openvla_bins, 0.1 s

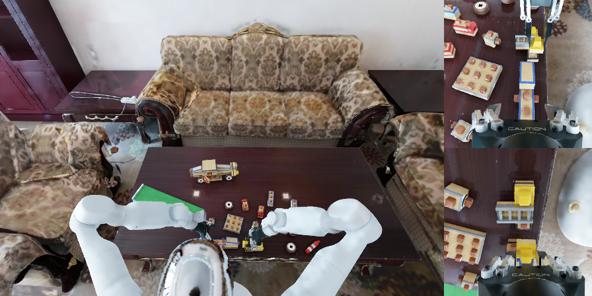R 123 496 1171, -47 62 62, 3 72 -69, 31. L -32 461 1176, 55 57 61, 3 72 -69, 74. Camera 1262, -3 -70 -71

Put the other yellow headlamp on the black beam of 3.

128 132 132 128 128 128 0 128 128 128 128 128 128 189
